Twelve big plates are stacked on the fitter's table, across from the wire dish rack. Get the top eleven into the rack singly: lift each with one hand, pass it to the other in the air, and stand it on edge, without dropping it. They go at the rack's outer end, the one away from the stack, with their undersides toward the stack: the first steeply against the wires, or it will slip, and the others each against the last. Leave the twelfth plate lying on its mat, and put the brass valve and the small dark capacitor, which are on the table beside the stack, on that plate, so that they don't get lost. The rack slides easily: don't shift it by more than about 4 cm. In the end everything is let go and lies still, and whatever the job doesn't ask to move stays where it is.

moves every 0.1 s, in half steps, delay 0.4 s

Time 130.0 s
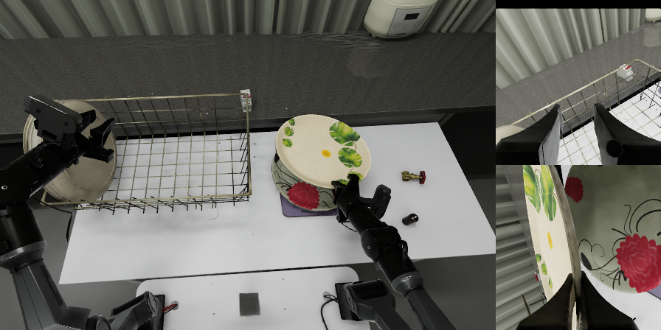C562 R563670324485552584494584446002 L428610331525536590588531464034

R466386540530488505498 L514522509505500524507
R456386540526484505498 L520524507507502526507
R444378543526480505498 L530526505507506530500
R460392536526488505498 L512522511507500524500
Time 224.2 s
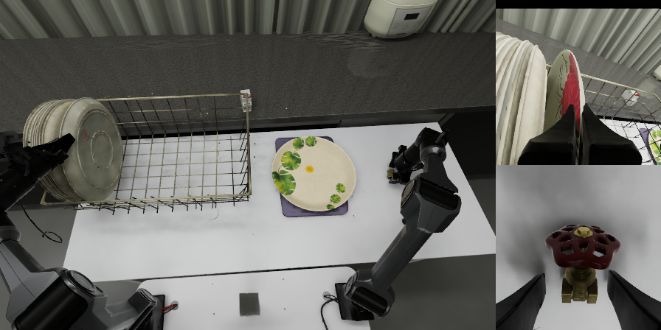C562 R633715350501600501478501402060 L390633335523531592592461490013

R488508497498498502465 L480494495
R486508497498500502469 L476492495498496498500
R486492497498500502469 L478492495
R488478497500498502469 L480492495496496500500
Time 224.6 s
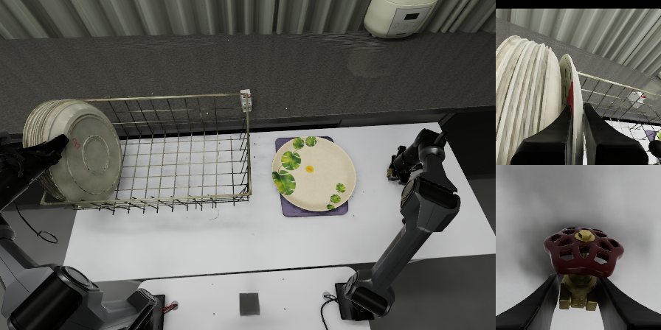C562 R633716351501600502478503403031 L385634335521531593592462492012

R488444497506498498490 L480480493494494502500
R490410500512498495490 L480466493494492506500
R492418502512500495490 L484446493494488504505
R494442504508500496490 L490430494494486504505
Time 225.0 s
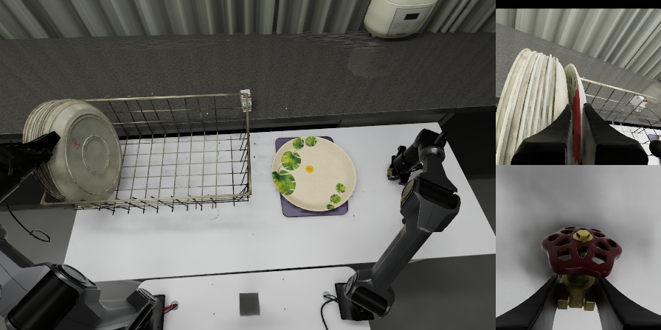C562 R633716351502600502478503403031 L382630335519530594592462493012

R494472502 L492426494494484502500
R494484500 L496452494494488500500
R494484502 L505466488498490498519
R494484502 L509472482500490500519
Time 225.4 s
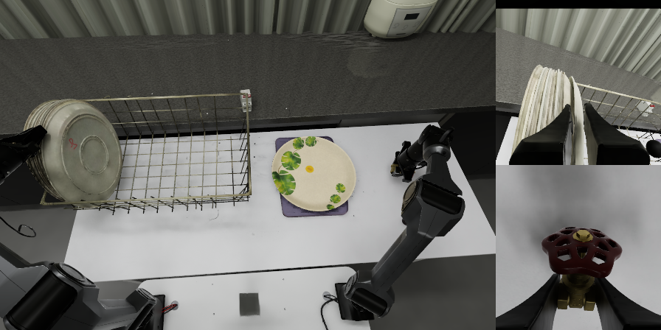C562 R633707351504600508478508403031 L378621335512531594594467499016

R496484502 L511468478504488502509
R498488502 L509464474504486504500
R500492502 L503476482504488504500
R500496504 L497484486502488502513
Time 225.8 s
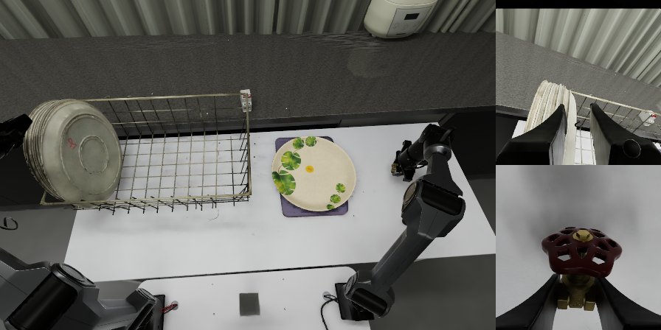C562 R632707350504600507478507403031 L378614334508532594594466504034

L491488488502488500513
L489488487502488500506
L491488488502488500500
L491486488502488500500
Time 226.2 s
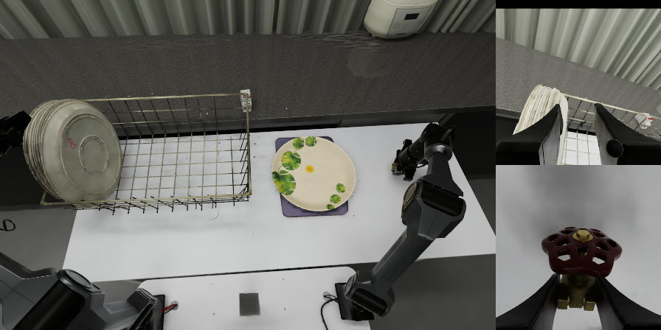C562 R632705351504600507478508403031 L381608331505529595595469504041

L493484488502488500500
L490488490502488500500
L488492493500490502500
L488494495500490502500
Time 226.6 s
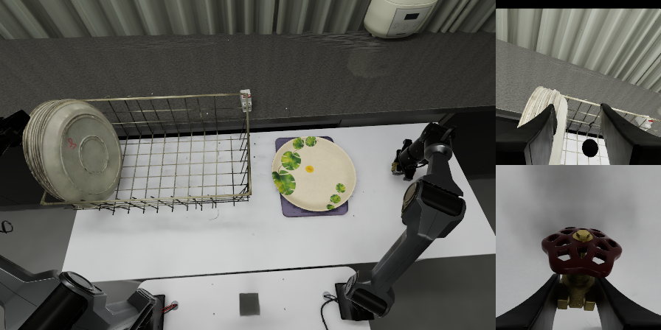C562 R632705351504600507478508403031 L382606329504528596595468506046

L486496495500492502500
L486498497500492502500
L488498497500492502500
L490498498500492502500
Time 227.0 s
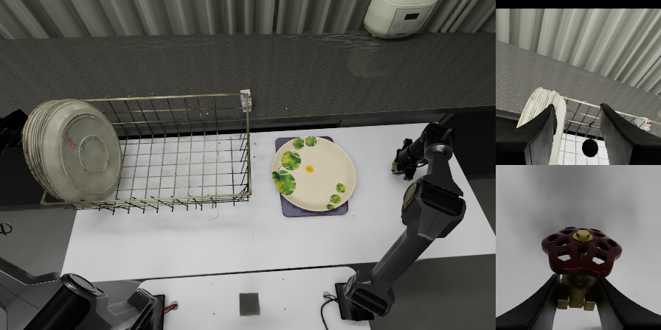C562 R632705351504600508478509403031 L382605329503528596594468507046

L492498498500494502500
L494498498
hold
hold
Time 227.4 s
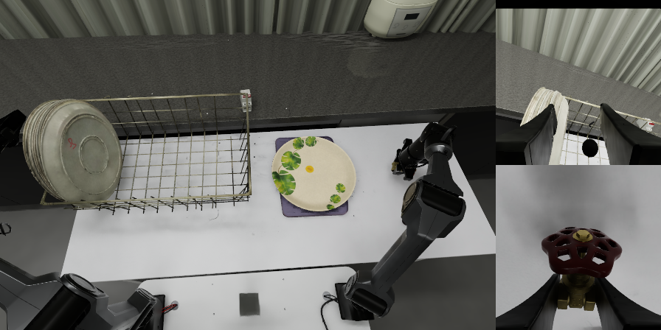C562 R632705351504600508478509403031 L381605328500528596594469509046

hold
R470500497500490500490
R440500495498482500490
R422500492498478500490
R416498496500474500490
R416498494500472500490
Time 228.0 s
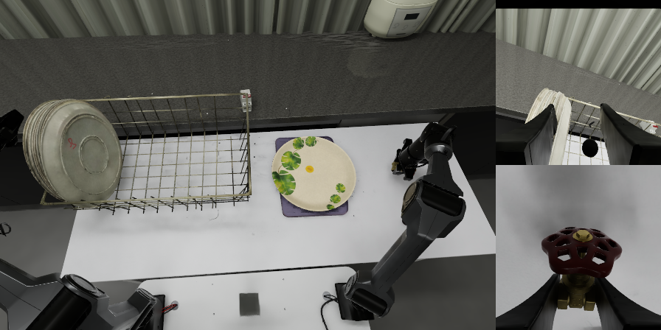C562 R631705351504600507479508403031 L380605328499528596595469511046

R416500492500472500490
R442502493500480500490
R442504493500480500490
R434504493498478500490
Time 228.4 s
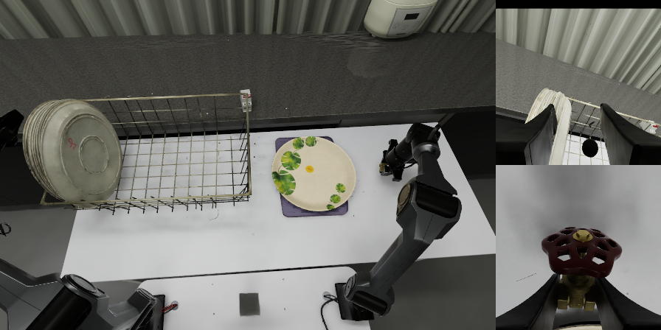C562 R617704350502600506491506401031 L380605328499528596595469511046

R428506491498476500490
R418506492498474500490
R416506490498472498490
R414506490496472498490
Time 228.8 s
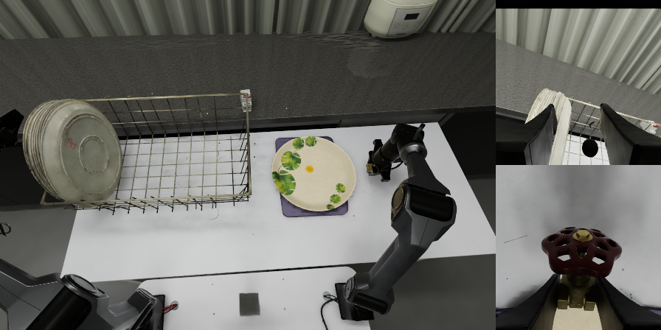C562 R606704349501600506502506400031 L380604328499528596595469511046

R442506491498480498490
R444508491496480498490
R438510489496478498490
R433510487496476498490
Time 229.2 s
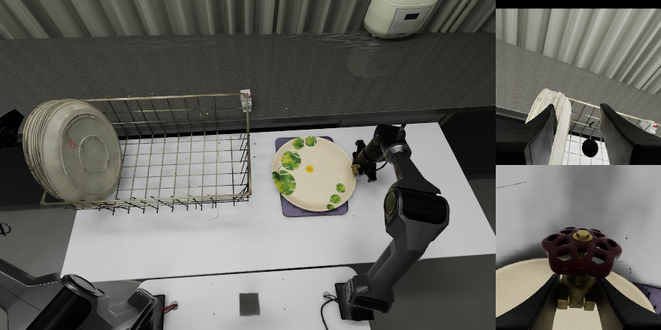C562 R592703348500600506517505402031 L380604328499528596595469511046

R423510486496474498490
R423510486496474498490
R427510487496474498490
R425510486494474498490
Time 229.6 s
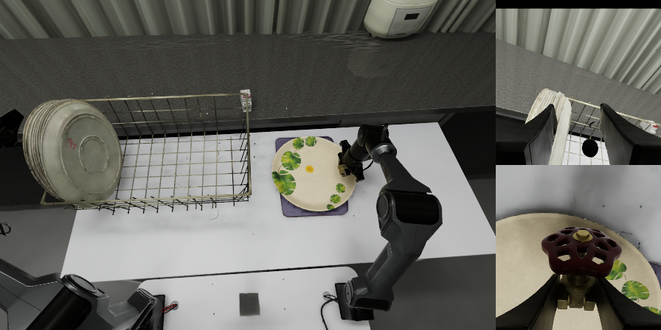C562 R581703348499600505527505404031 L380604328499528596595469511046

R423510484494474498490
R421510486494474498490
R448510492496482498490
R452528492494490498490
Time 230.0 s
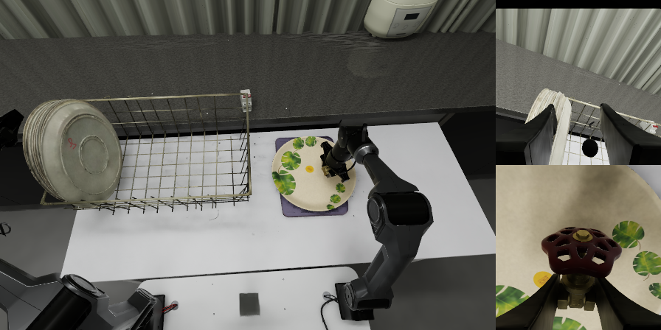C562 R567703347498600504541505409031 L380604328499528596595469511046

R448544490494496496490
R442554491
R456558494
R478558497
